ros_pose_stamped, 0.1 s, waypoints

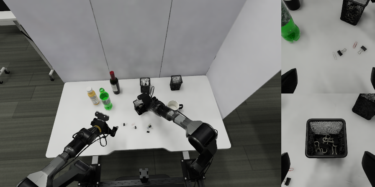R 368 -32 153, 52 32 -79, 52 -85 0, 99. L 233 180 181, 54 -28 -79, -46 -89 0, 99. Camera -95 -14 1040, 53 0 -85, -3 -100 -2
right_pose: {position: {x: 0.3678, y: -0.0318, z: 0.1528}, orientation: {x: -0.912, y: -0.257, z: -0.308, w: 0.089}}
right_gripper: {position: 0.0988}
left_pose: {position: {x: 0.2330, y: 0.1801, z: 0.1813}, orientation: {x: 0.919, y: -0.225, z: 0.313, w: 0.076}}
left_gripper: {position: 0.0986}

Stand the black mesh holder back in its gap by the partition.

right_pose: {position: {x: 0.3781, y: -0.0222, z: 0.1328}, orientation: {x: -0.912, y: -0.255, z: -0.308, w: 0.090}}
right_gripper: {position: 0.0994}
left_pose: {position: {x: 0.2328, y: 0.1805, z: 0.1807}, orientation: {x: 0.920, y: -0.230, z: 0.309, w: 0.074}}
left_gripper: {position: 0.0993}
